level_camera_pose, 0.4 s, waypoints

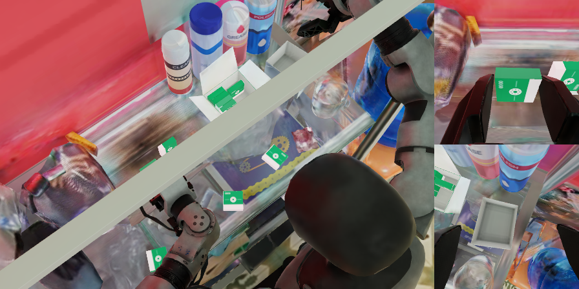R 176 766 587, -46 85 27, 49 -1 87, 82. L -127 914 335, -59 30 75, 79 1 62, 38. Camera 959, 0 92 39, 100 0 0
R544691397454585527549499587082 L468728334441530575579501562038

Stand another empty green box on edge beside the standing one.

R544691397455585527549499587082 L466729337441530575579501561032
